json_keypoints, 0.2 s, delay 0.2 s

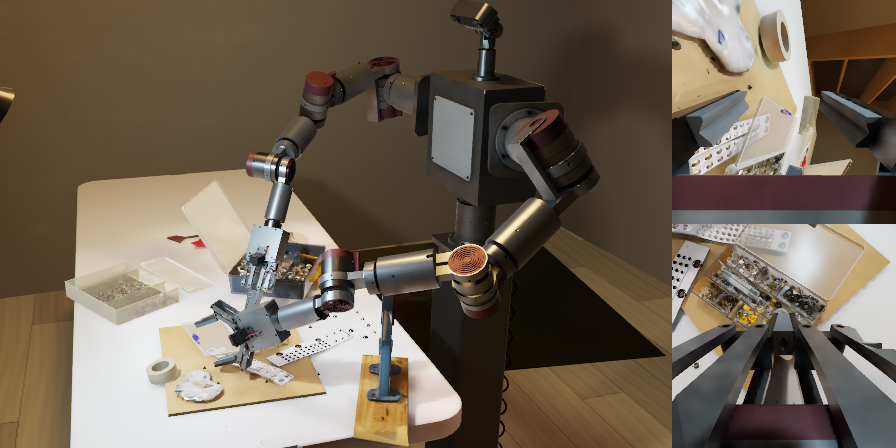R 553 28 41, 39 37 -85, 69 -73 0, 0. L 690 193 62, 61 -64 -47, 32 -34 88, 80. Camera 941 1676 870, -32 -88 -34, -94 34 0
{"right": {"points": [506.3, -15.8, 142.5, 545.7, 35.6, 40.9, 559.4, 21.0, 40.9]}, "left": {"points": [616.5, 269.9, 118.5, 705.6, 176.1, 106.6, 674.1, 210.4, 18.4]}}

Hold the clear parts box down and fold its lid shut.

{"left": {"points": [621.2, 259.0, 108.7, 710.5, 164.9, 97.9, 678.9, 199.3, 8.3]}}
